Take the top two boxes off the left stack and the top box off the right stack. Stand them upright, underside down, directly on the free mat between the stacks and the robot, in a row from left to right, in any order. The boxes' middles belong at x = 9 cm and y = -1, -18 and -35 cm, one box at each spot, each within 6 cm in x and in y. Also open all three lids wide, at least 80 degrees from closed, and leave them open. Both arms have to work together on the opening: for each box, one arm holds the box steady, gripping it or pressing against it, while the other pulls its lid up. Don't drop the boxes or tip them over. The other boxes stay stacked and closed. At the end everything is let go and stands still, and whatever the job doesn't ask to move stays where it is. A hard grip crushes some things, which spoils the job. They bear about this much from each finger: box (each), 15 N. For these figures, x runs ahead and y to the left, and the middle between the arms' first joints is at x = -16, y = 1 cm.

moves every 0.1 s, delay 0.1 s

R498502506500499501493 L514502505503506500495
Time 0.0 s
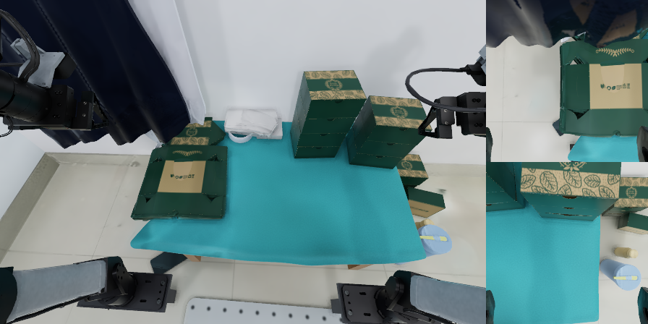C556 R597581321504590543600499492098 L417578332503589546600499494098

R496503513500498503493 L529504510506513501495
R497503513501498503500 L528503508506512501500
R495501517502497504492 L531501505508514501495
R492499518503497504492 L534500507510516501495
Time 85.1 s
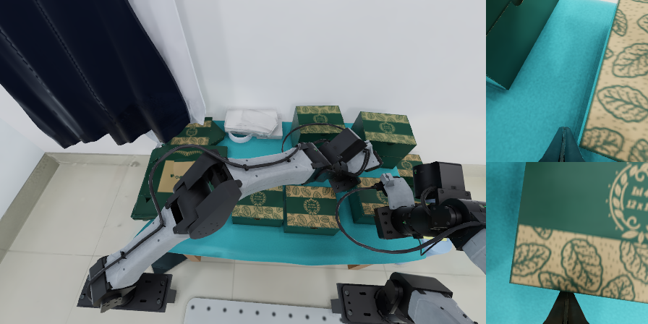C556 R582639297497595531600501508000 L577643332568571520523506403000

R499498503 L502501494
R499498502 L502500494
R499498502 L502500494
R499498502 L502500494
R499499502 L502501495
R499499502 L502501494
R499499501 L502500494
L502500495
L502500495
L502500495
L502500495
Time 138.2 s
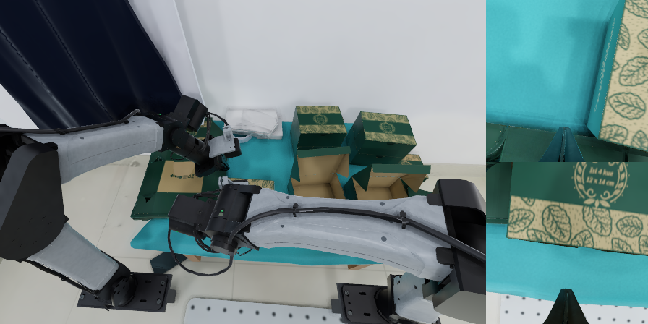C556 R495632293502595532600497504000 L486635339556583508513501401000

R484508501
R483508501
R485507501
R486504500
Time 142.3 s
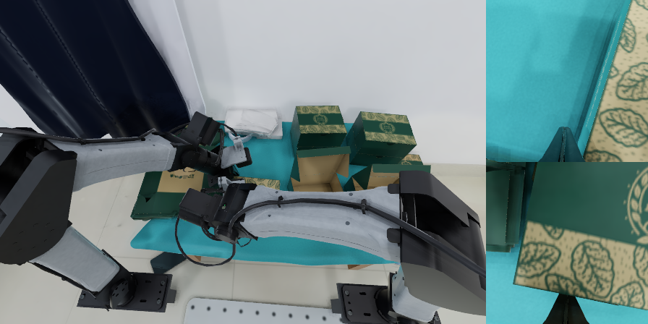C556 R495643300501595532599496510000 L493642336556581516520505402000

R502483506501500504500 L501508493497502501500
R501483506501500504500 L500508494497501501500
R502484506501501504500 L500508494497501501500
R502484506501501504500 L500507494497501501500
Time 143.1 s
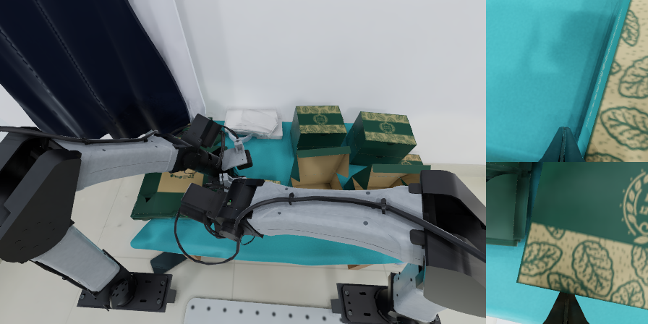C556 R494639300497595531599499511000 L493643336556581515519505402000

R503499506 L500503496
R502499505 L500503496
R502499505 L500503496
R502499505 L500503496
R502499505 L500503496
R501499505 L500503496
R501499505 L500503496
R501499504 L500503496
R501499504 L500503496
R501499504 L500503496
R501499504 L500503495
R501499504 L500503495
R500499503 L500503495
R500499503 L500503495
R500499503 L500503495
R500499503 L500503495
R500499503 L500503495
R501499503 L500503495
R501493504 L500503495
R501488504 L500503496
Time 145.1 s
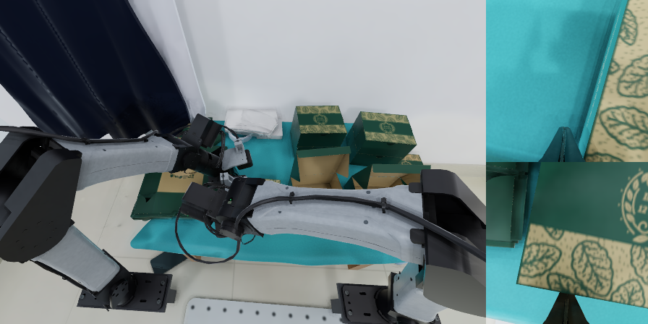C556 R495639300498595531599498510000 L493643336556581515519505402000

R500483505 L500503496
R497481505 L500503496
R496482505 L500503496
R496488504 L500502496
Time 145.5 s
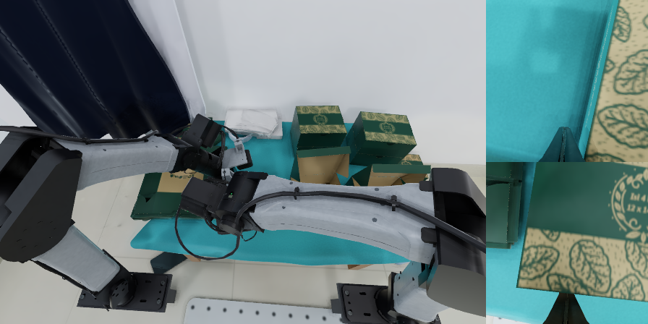C556 R497635301500595532600497509000 L493643336556582515519505402000

R497492503 L500502497
R498494502 L500502497
R498493502 L500502497
R499493502 L500502497
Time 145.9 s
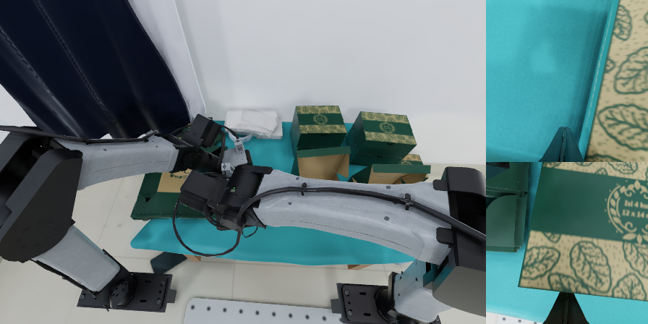C556 R496631302499594533600498509000 L493643336556582515519505402000

R498494501 L500502497
R498496500 L500502497
R497499499 L500502497
R497501499 L500501497
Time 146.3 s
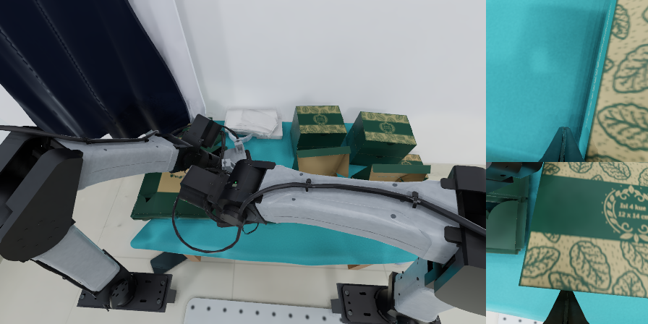C556 R497629303499594533600498509000 L493644336556582515519505402000

R497502498 L500501497
R497502498 L500501497
R497502498 L500501497
R497502498 L500501497
R498502498 L500501497
R498503498 L500501497
R498503498 L500501497
R498503498 L500501497
R498503498 L500501497
R498503498 L501501497
R498496501 L501501497
R499491503 L500501497
R499490504 L500501497
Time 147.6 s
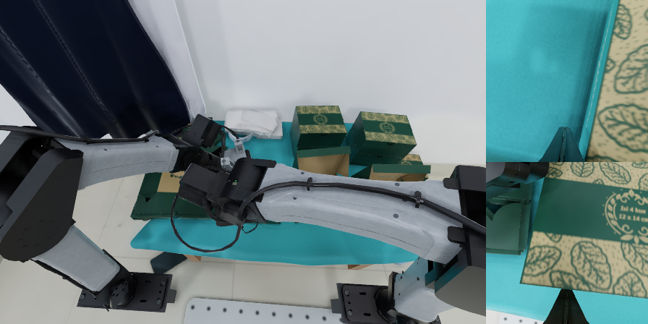C556 R496627304498594534600499509000 L493644336556582515519505402000

R501496502 L501501497
R502498501498499498500 L501501497
R503500501497499498500 L501500497
R503500501497499498500 L501500498
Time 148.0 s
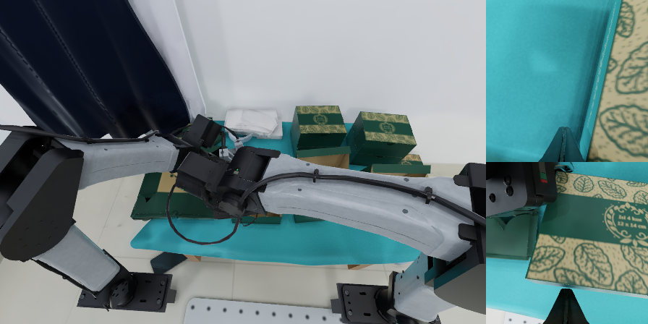C556 R495623306496593535600500510000 L493644336555582515519505402000

R503501500497500497500 L501500498
R503501499496500497500 L501500498
R503504497496499497500 L501500498
R503509494496499497500
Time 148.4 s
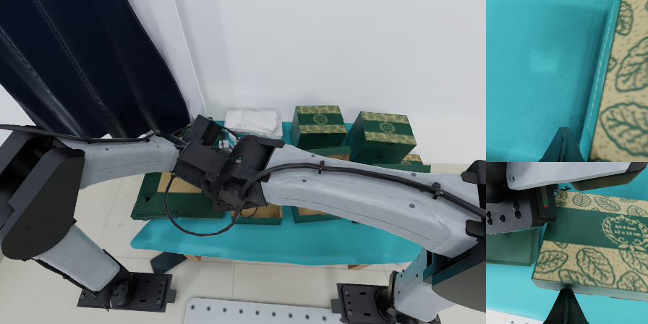C556 R495619308496593537600501509000 L493644335555582514519504402000

R503511493495499497500 L501498501
R503511492495499497500 L501498500
R503511492495499497500 L501498501
R503511492495499497500 L501498501
R503510493495500497500 L501498501
R503510493496500497500 L501498501
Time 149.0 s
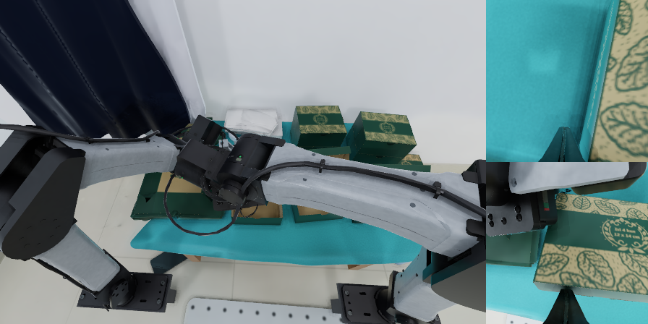C556 R495619308496593536600501510000 L493644335555582514519504402000

R501508495497500498500 L501498501
R502506497 L501498501
R502505498 L501498501
R502503500 L500498501
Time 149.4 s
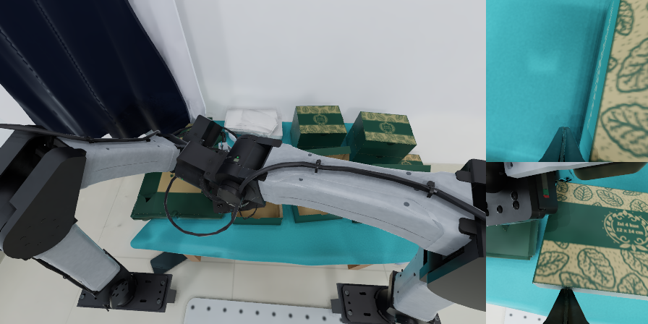C556 R495621307497595532599500510000 L493645335555582513519503402000

R502503500 L501498501
R502502500 L500498501
R502502500 L500498501
R501501501 L500498501
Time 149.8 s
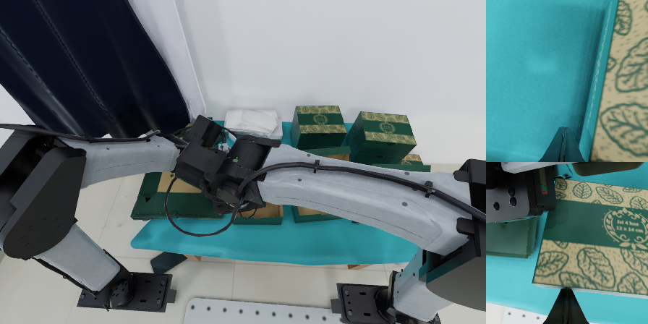C556 R496621306497595532599499510000 L493645335555582513519503402000

L500498501
L500498501
L500498501
L500498501
L500498501
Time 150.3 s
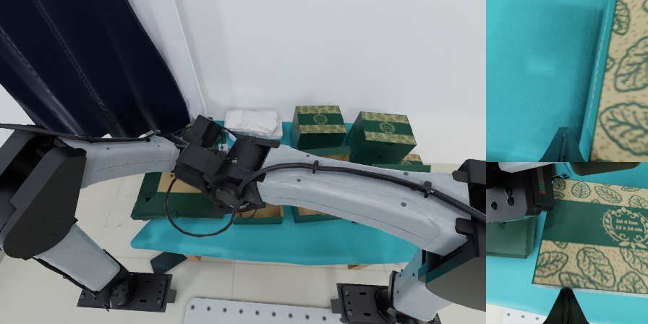C556 R496621306498595532599499510000 L493645335555582513519503402000

L500498501
L500498501
hold
R500499498 L500498502
R500496496 L500499504
R500494494 L501495508
R499491492 L502491512
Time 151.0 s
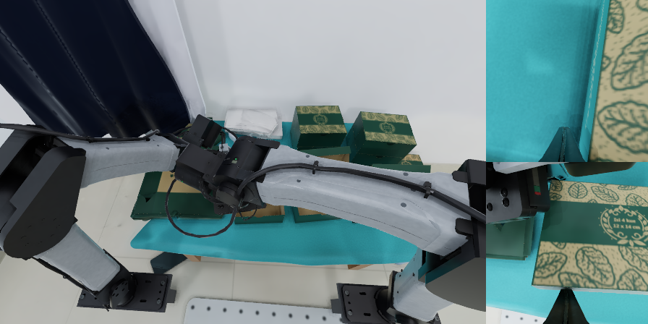C556 R497621307499594533600497509000 L493644335555582512518502402000

R497487487 L502482515
R495483484499499503500 L502474518503499499500
R500485482501496505500 L498462518506497495500
R503487480503493507500 L493453519510494492500
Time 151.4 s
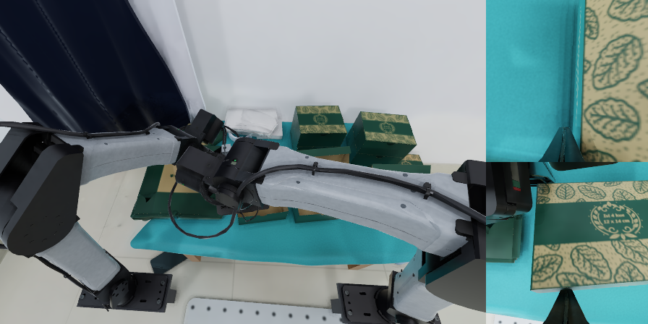C556 R499621307504593535600493507000 L493642334555583505516496401000

R505487480502493507500 L492457518510493492500
R507483481503492508500 L481462511510494493500
R508483481504491508500 L469474502507494494500
R507484481502491507500 L469483500506495496500
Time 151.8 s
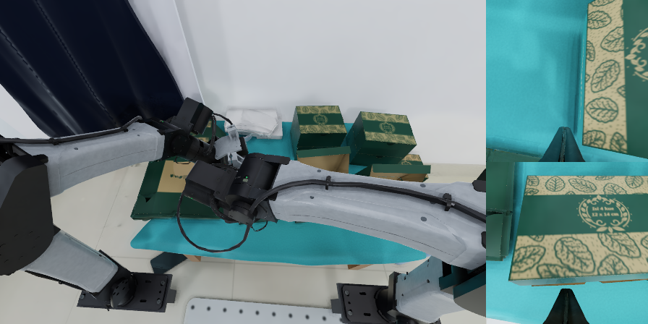C556 R503623304503591541599493509000 L491631335562578510518498402000

R507487482503491507500 L476486490507496497500
R508490484504491508500 L481489479507497498500
R507490483502491506500 L484490483507497499500
R506491485502492506500 L488489482508496499500
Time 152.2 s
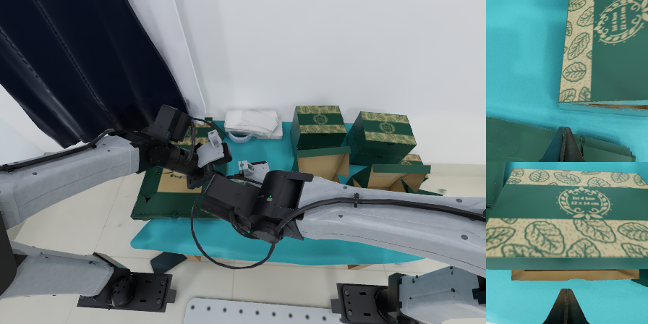C556 R508624302500589546599493513000 L484628327566574511519498402000

R505494486503492507500 L490493476507495500500
R505494485502492506500 L491494481506495500500
R505494485502492506500 L493493481506493500500
R505496487503492507500 L491496477505492501500
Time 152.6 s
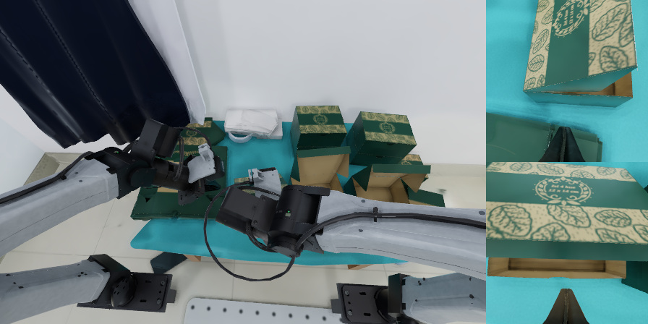C556 R512627301499586550599493515000 L482626318568572512517501401000

R503496487502492507500 L491497482505492502500
R504496487502492506500 L495500485505489501500
R502496487502492506500 L499506487505487501500
R503497487501492506500 L500508487504486501500
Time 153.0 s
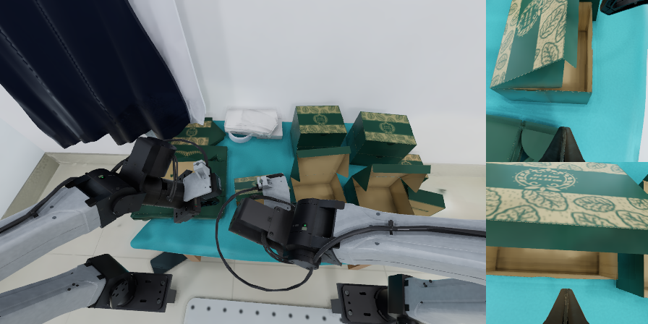C556 R516630301496583555598494516000 L481624308570570513516503401000

R498493488500493506500 L497504500504486501500
R497492488500493506500 L498505506504484501500
R495492489500493506500 L501506508505485501500
R496493488499493506500 L502507507504485500500
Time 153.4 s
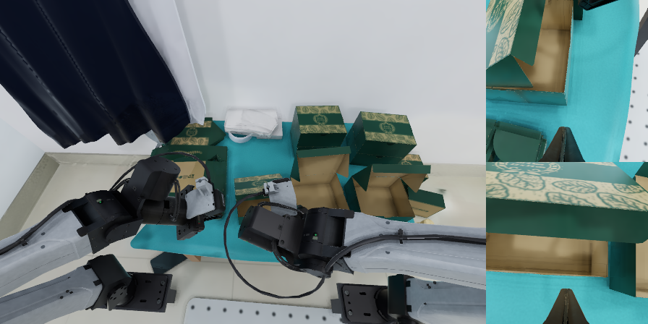C556 R519632300495581558598493518000 L483627300570569515518503402000

R495493489499493506500 L500505510504485500500
R494492489499493506500 L499503511504485500500
R493491489499493506500 L499502512505486500500
R493491489499493506500 L500501512505486499500
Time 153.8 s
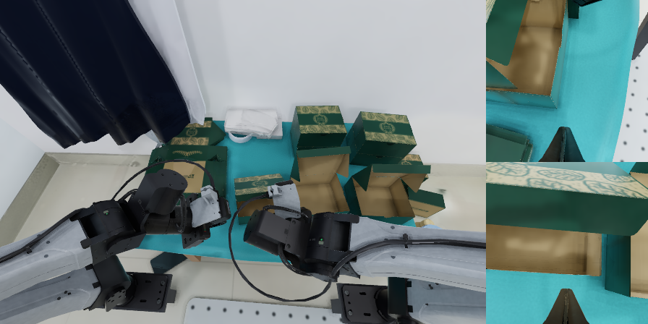C556 R521633300494580560598493519000 L486630297570569518522503403000

R493492489498493506500 L500501511505486499500
R493492489498493506500 L499500512505487499500
R491491489498494506500 L497498515505488499500
R490490489498494506500 L496497516506488499500
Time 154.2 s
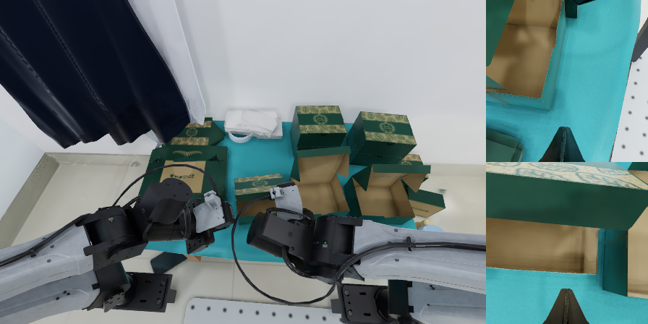C556 R522634300494579561598493519000 L487631295569569520525503403000

R490490489497494506500 L496496516506490499500
R490490489497494506500 L496496515505490499500
R490490489497494506500 L496495515505490499500
R491493490497495505500 L496495516505491499500
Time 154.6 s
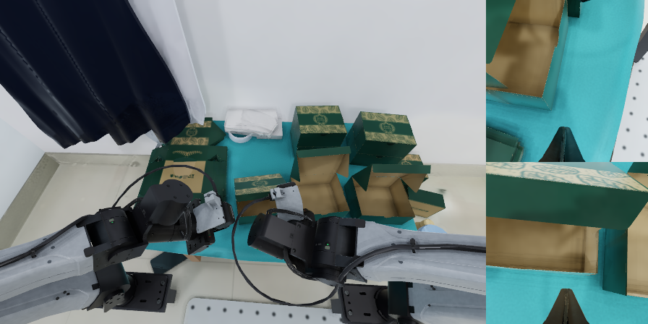C556 R522633300493578562598493520000 L487632295569569521526503404000

R493497493497496503500 L496497514505492500500
R496499495497498502500 L496499510504494501500
R497499498 L496500507503495501500
R498498499 L498500504502497501500
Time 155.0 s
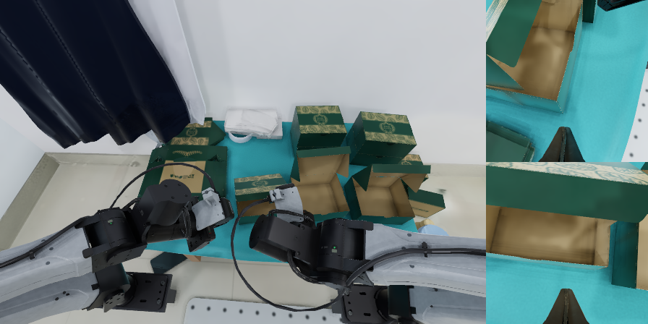C556 R520632298487579560597498524000 L487630298569568527532506405000

R499498500 L499500502
R499498501
R499498501
R499498501
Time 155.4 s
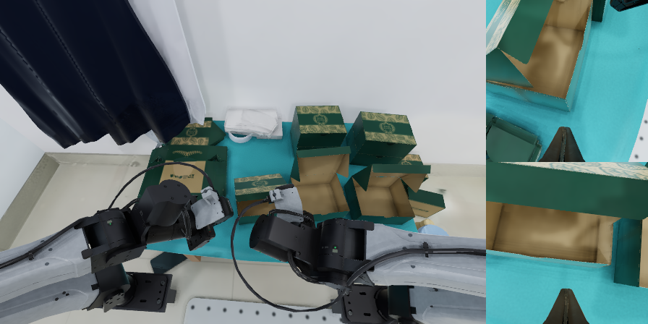C556 R519632297486580559597499524000 L486630299567568530535508407000

R499498501
R499498501
R499498501
R499498501
R500498504 L514502506
R500497507 L527505513
R501498508 L529506515
R500497510 L528504516
R501497512 L529497517501499497500
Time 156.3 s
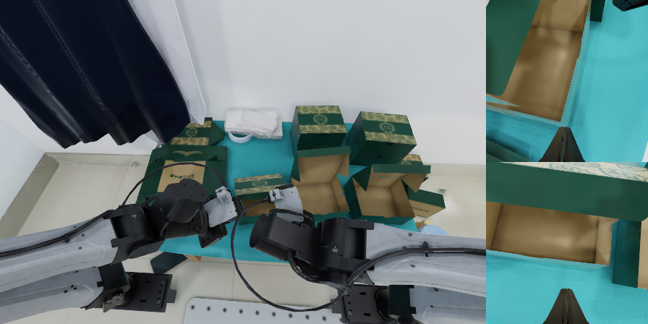C556 R520632298487580559597498525000 L492635301566569528533507406000

R501497513 L522502513
R501497514 L512507508
R501498514 L506508505
R501498513 L502511503
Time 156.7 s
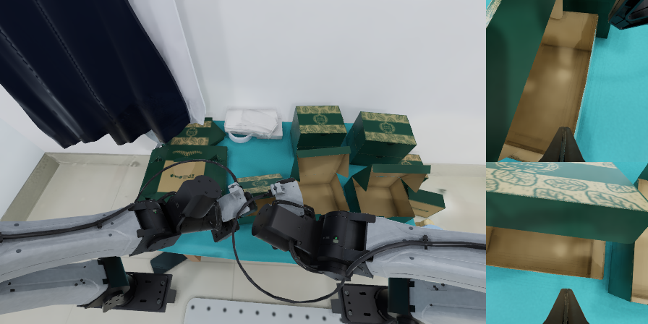C556 R520632301487580559597498524000 L499637305568567529533508406000

R500497515 L499512501
R498497517 L497510499498499502500
R495487521 L497508499498499502500
R493480524 L497508499498499502500
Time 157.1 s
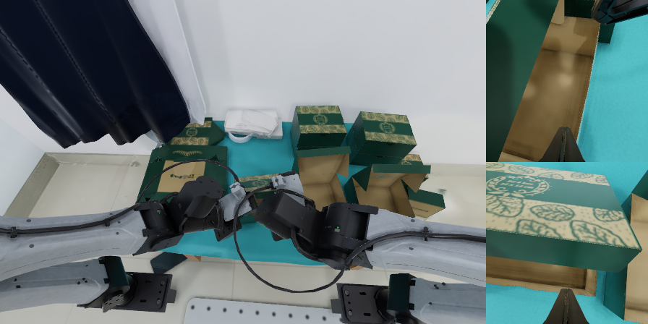C556 R521631305486580559597499524000 L500637305569566530533508406000

R492479527 L497508499498499502500
R492483528499498498500 L497508499498499502500
R492486529499498497500 L497508498498499502500
R491487530498498498500 L497507498498499502500
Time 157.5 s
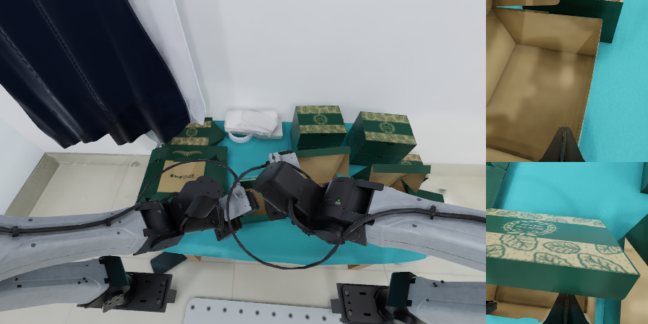C556 R518622314485579560597500523000 L500638306569566531534508406000

R490490532498498498500 L497506498
R490492533498498498500 L497505498
R489497534498498498500 L497505498
R489500534498498498500 L497505498
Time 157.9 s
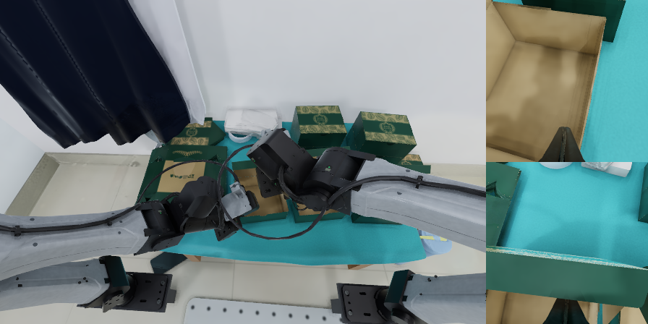C556 R515617324485579560597500524000 L500638306569566531534508406000

R493504524 L497504498
R493506522 L498504498
R493507522 L498504498
R493507524 L498503498
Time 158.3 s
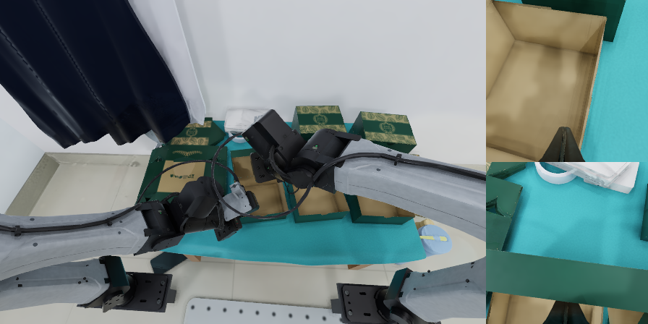C556 R513616331486579559597499525000 L500638306568566531534508406000

R495508519 L498503498
R496506513 L499502499
R497505509
R498505504
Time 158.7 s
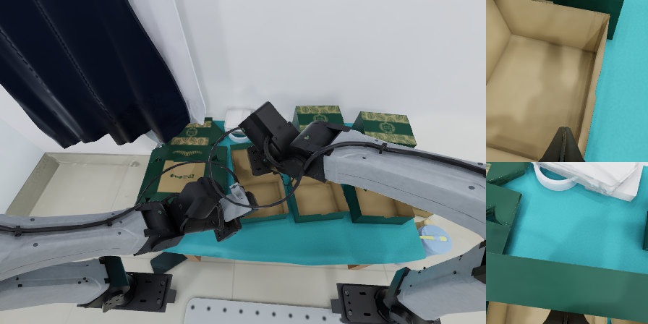C556 R512617335486580559597498525000 L499639305568566530534508406000

R499505500
R500505500
R501506498
R503506497
R504506494
R504506491
R504506489
R504506491
R505507494
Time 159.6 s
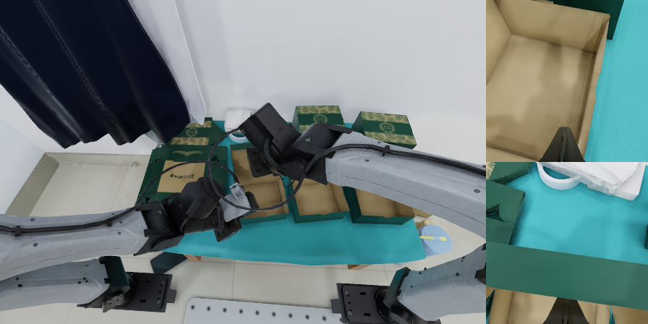C556 R511616334485580559597499526000 L499639305568567530534508406000

R506508496
R506508496
R504505498
R502502499
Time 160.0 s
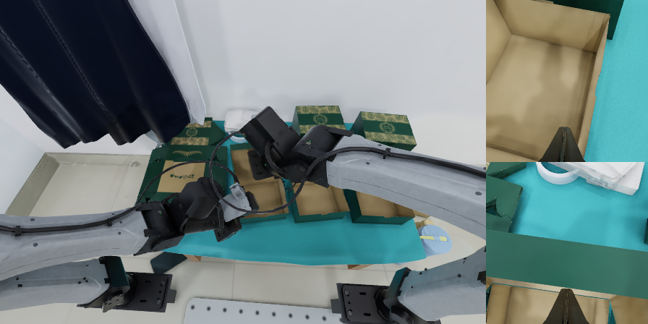C556 R512617332486580558597499525000 L499639305568567530534508406000

hold
hold
hold
hold
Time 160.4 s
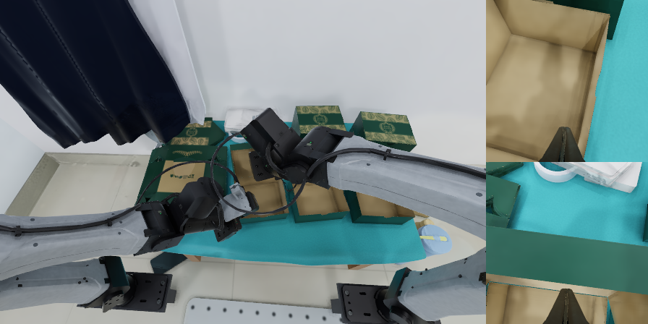C556 R512618332486580558597499525000 L499639305568567530534508406000

R500499495 L500496500
R502498490 L500490500
R505493483 L499483500
R509489479 L501477501
R516485475 L502467503502500497500
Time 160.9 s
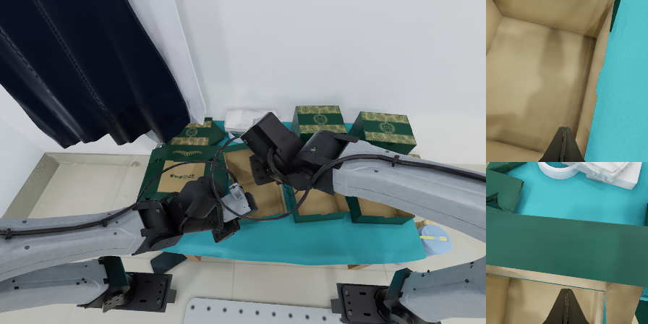C556 R513616328485580558597499526000 L497639304565570529534507406000

R521484473 L503457505504500495500
R518489481 L507457508505500492500
R519490481501502500523 L503450512507500490525
R522493476499501499523 L497443514508501489525
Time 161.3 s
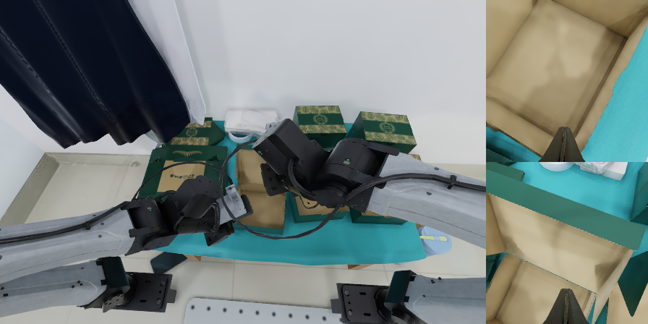C556 R517611320484579559597500526000 L493638302560576526534505406000

R526492472499501499514 L493437515508501488516
R526488474500501500525 L491436516509502487525
R529490475500501499525 L491435516510503487525
R529492477500501499511 L490436515510504487512
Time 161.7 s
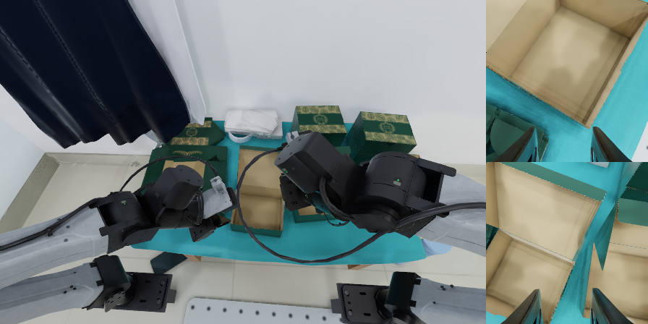C556 R525607311484580559597500526035 L486632302558577526537504407037

R531493479500501499526 L488437515510505487525
R533494482499501499526 L486439515511505487525
R532496485499501499512 L488441514512506488512
R522498491 L496447512513507488500
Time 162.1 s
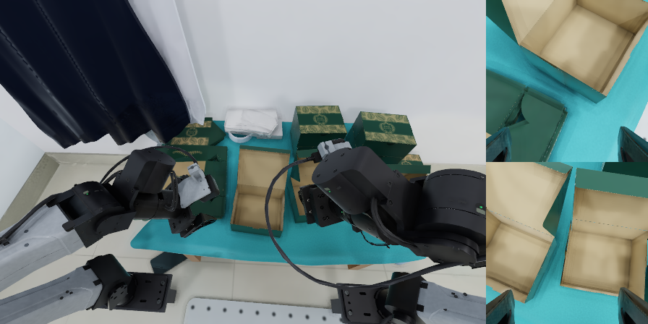C556 R537602302484579559597500526071 L475624305559577525539501408072

R519500492499500498526 L498450511513507489525
R518503494498500496526 L497454510512506490525
R519502494498500496512 L497453511513505490512
R516501495498500497500 L498454511514505491500
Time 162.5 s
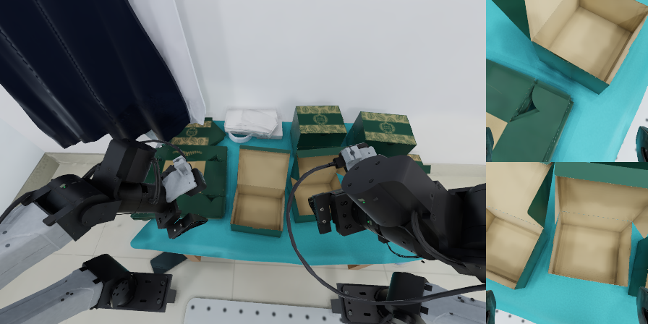C556 R544600298483578560597501525097 L470620306561576524538499407097

R513503496498500497500 L500456511514505491500
R511504497497499497500 L501458511514505491500
R510504497497499497500 L501459511513504492500
R509504496497499497500 L500460510513504492500
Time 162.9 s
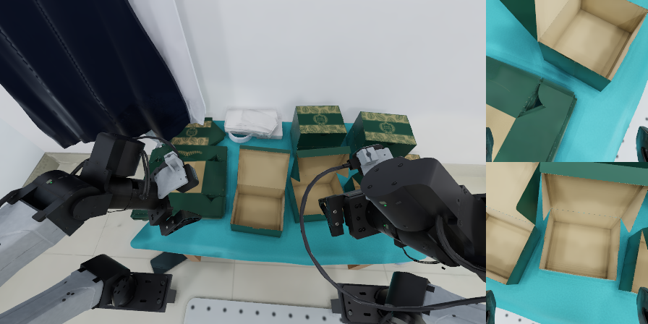C556 R548599297484578561597501524097 L468617307562575523537499407097

R508504496497499497500 L500460511513504492500
R507505497497499497500 L501461511513503493500
R505505498497499497500 L504462510514504493500
R503506498497499497500 L505465510513503493500
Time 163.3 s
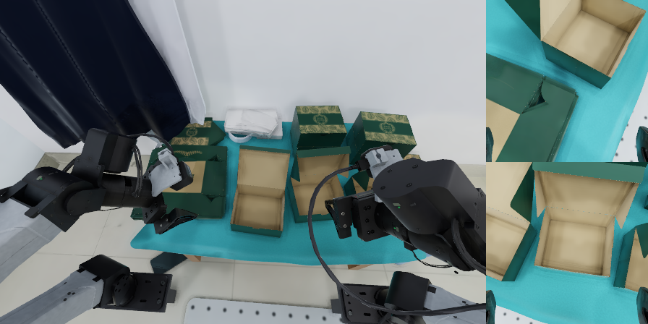C556 R550598296484577561597501524097 L466615307563574523536499407097

R501506499496499497500 L505467510512503493500
R501506499496499497500 L505467510512502493500
R501505500497499497500 L505467509512502494500
R501505500497499497500 L505467509512502494500
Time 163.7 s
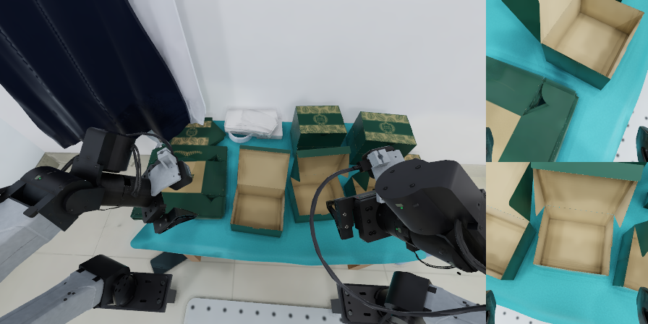C556 R551599296484578561597501524097 L466615307564574523535499406097

R500503500498499498500 L504473508511502495500
R500502499 L502483505507501496500
L501492502503501498500
L501496501
